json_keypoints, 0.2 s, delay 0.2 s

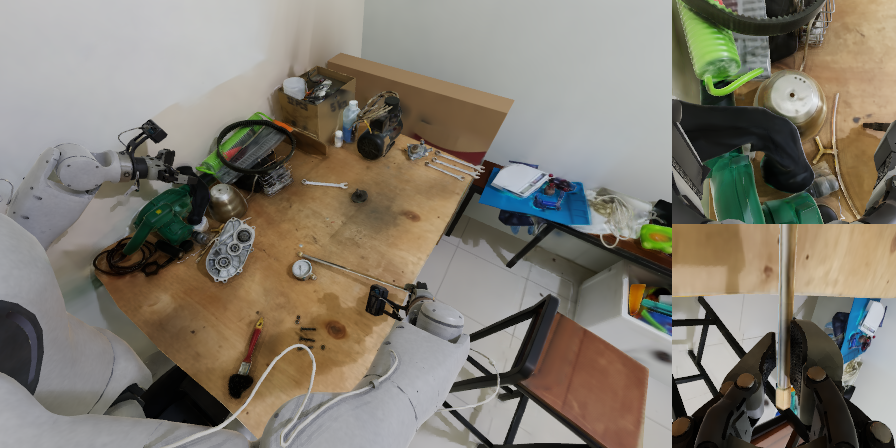R 552 -486 76, 59 28 -75, 72 23 65, 10. L 460 234 222, 81 -15 -56, -17 -99 1, 121. Camera 190 -482 770, 50 34 -79, 56 -83 0
{"right": {"points": [480.6, -519.4, 166.9, 541.1, -489.3, 66.7, 562.5, -482.4, 86.0]}, "left": {"points": [362.9, 251.1, 289.7, 448.8, 164.4, 223.0, 472.2, 303.0, 221.0]}}

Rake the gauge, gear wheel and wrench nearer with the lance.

{"right": {"points": [481.3, -519.6, 168.1, 545.6, -488.5, 71.2, 560.0, -483.8, 84.3]}}
